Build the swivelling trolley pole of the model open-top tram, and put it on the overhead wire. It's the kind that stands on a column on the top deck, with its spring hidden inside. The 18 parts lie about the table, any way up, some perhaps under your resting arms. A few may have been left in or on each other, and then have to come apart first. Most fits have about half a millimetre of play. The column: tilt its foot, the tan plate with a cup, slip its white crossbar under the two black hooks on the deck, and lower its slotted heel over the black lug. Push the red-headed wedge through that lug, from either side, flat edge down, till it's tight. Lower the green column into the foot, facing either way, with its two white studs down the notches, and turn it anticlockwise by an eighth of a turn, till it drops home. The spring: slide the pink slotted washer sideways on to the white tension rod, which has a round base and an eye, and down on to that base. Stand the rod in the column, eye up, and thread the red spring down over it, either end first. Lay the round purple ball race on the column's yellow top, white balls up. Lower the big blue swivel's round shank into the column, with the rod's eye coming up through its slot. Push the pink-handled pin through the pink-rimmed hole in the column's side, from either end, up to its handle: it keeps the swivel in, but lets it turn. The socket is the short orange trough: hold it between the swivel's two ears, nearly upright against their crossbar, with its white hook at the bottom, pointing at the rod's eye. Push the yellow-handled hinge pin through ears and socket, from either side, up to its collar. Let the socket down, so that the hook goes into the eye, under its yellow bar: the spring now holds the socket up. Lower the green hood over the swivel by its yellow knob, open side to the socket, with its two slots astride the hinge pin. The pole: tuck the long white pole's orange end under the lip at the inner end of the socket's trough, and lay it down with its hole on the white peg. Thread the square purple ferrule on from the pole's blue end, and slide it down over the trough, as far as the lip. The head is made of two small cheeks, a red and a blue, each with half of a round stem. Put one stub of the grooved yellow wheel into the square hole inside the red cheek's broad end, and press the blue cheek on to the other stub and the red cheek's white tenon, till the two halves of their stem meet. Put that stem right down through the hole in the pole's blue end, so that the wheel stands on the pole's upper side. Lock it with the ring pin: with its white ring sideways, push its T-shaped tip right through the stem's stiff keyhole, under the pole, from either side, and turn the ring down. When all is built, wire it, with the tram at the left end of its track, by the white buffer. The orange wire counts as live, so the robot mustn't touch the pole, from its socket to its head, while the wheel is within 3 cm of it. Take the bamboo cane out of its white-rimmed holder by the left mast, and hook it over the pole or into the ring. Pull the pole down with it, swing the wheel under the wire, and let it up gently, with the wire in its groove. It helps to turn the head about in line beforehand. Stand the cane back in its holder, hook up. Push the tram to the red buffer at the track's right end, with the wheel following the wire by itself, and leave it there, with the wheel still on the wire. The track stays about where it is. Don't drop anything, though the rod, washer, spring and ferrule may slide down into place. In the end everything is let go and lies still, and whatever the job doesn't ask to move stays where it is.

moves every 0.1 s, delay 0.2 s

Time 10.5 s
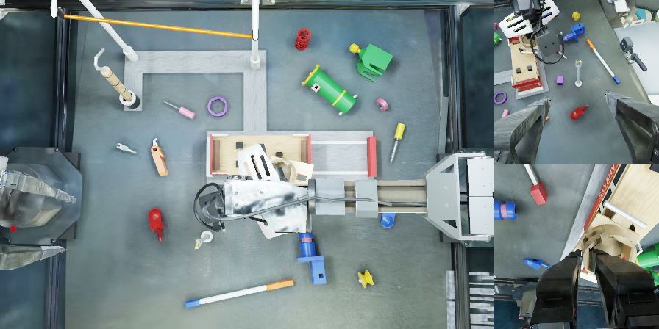C585 R511688259536593508466505594006 L435638241580558483479500402058

R493498511491492497495
R496500502495496500495
R497501499498498501495
R497498500
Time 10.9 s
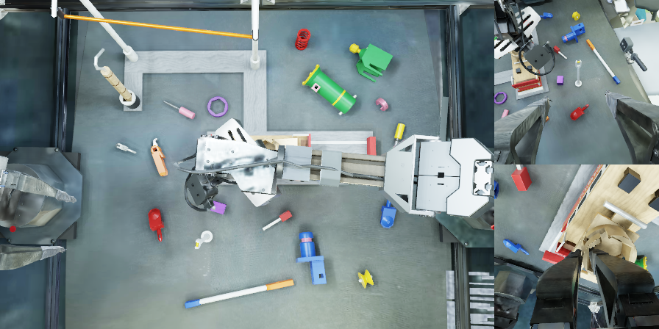C585 R507689267543590501454521586006 L435638241580558483479500402058

R498495499
R499494500
R500493500
R500493499
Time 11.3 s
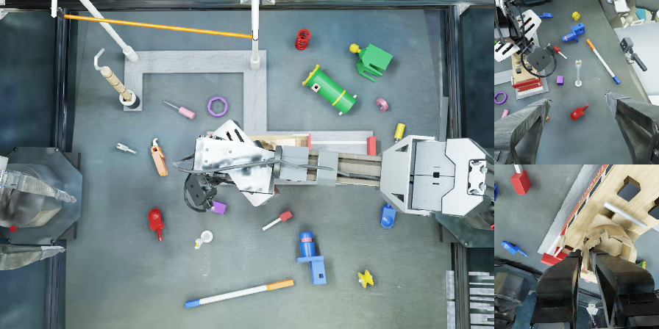C585 R506691267543590501453522586006 L435638241580558483479500402058

R500493500
R500494499
R500494500
R500494499
R499494499
R500495499
R499496500
R499498500
hold
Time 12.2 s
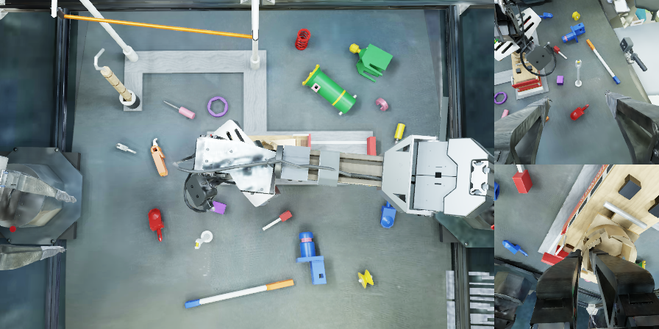C585 R506690267542591500453522585006 L435638241580558483479500402058

hold
R498499501
R496498501501501500495
R497502502
R498507501
R499512501
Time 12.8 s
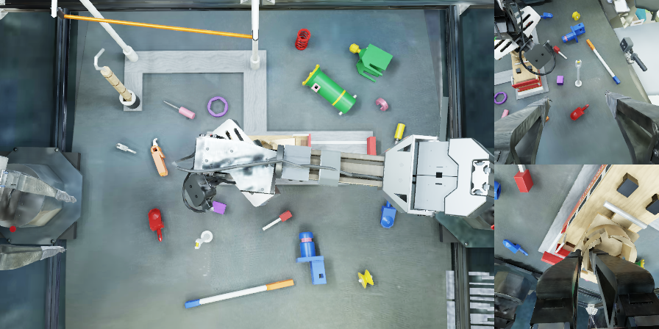C585 R506688267541591500452521585006 L435638241580558483479500402058

R500513501
R501513502
R502511501
R502511501
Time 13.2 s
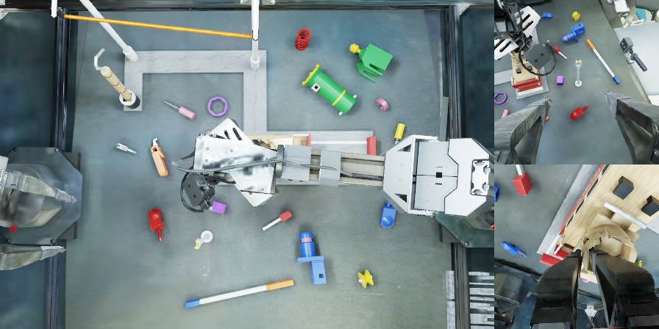C585 R505689267540592501452520585006 L435638241580558483479500402058

R502510501
R502510501
R502510501
R502509500
R501506500
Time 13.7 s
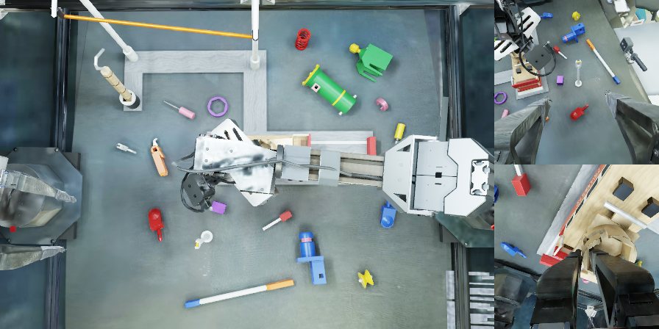C585 R505689267540591501452520586006 L435638241580558483479500402058

R501504500
R500502500
hold
hold
